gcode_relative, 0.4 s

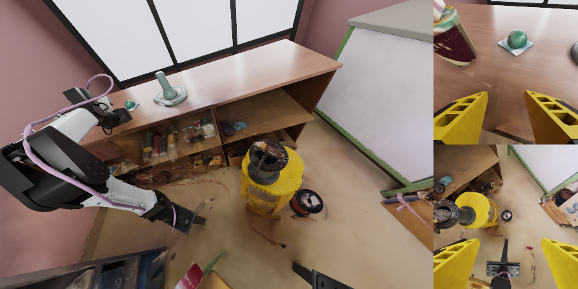R 277 -351 410, 46 2 -89, 2 -100 -1, 94. L 272 678 339, 51 61 -61, 76 -64 -1, 56. Camera 55 5 661, 48 36 -80, 37 -91 -18

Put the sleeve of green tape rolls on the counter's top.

T1 G91 G1 X0.0 Y0.0 Z0.0 A0.0 B0.0 C0.0 S94.4
T2 G91 G1 X-80.1 Y-37.5 Z-34.5 A3.5 B-1.8 C-5.5 S41.0
